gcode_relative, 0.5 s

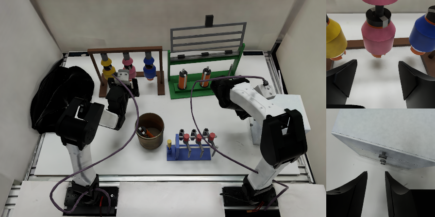R 304 -329 147, 21 -82 -54, -97 -23 -2, 29. L 487 194 105, 99 -7 -8, -7 -100 1, 73. Camera -178 14 954, 52 1 -85, 0 -100 -2

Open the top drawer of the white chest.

T1 G91 G1 X0.2 Y-0.5 Z0.1 A-0.1 B0.1 C-0.2 S27.9
T2 G91 G1 X0.0 Y0.0 Z0.0 A0.0 B0.0 C0.0 S73.4
